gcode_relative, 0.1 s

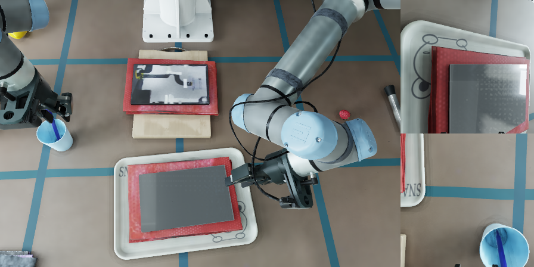R 499 -309 148, 0 6 -100, 0 -100 -6, 40. L 673 137 97, 4 -64 -77, 5 -76 64, 60. Camera 850 2 799, -41 7 -91, 6 100 5

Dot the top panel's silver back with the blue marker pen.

T1 G91 G1 X-8.1 Y-6.0 Z5.1 A-0.2 B0.0 C-0.1 S40.2
T2 G91 G1 X0.0 Y0.0 Z0.0 A0.0 B0.0 C0.0 S60.0
